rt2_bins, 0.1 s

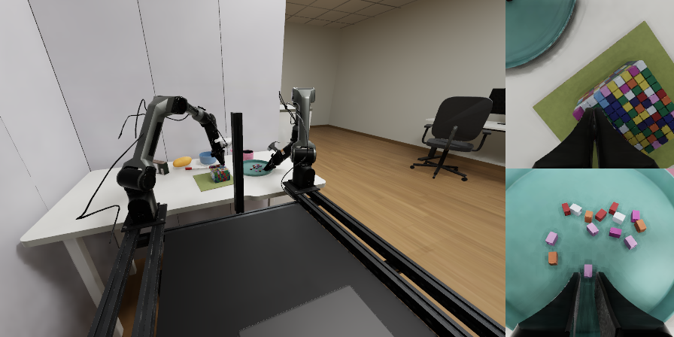R 295 -283 16, 45 54 -71, 76 -65 -2, 13. L 307 -29 84, -11 -23 -97, -87 48 -2, 0. Camera -613 165 442, 85 -34 -39, -37 -93 0

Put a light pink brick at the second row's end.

0 128 128 128 128 128 128 224 128 128 128 128 128 128 255
